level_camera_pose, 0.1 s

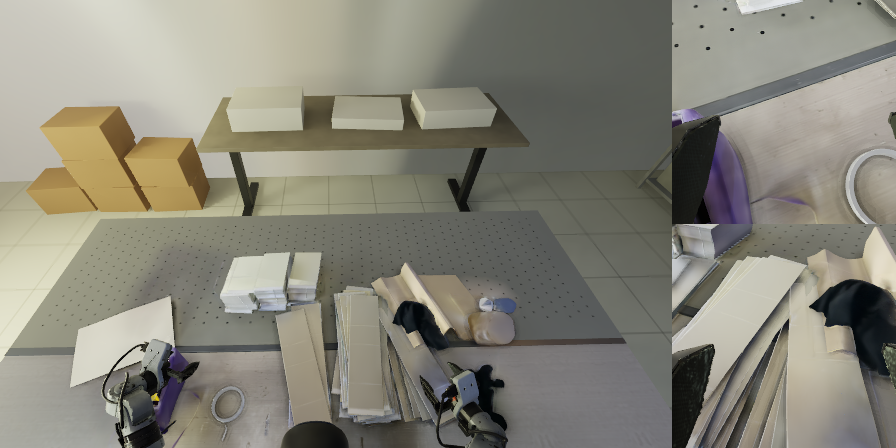R 244 824 283, -38 32 87, 92 4 39, 82. L -411 845 327, 29 64 72, 94 -4 -34, 82. Camera 1015, -1 72 70, 100 1 0
R561706321462532587592504539082 L397711332529564572594496466082

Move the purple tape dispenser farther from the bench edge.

L389714329518567572597498477082
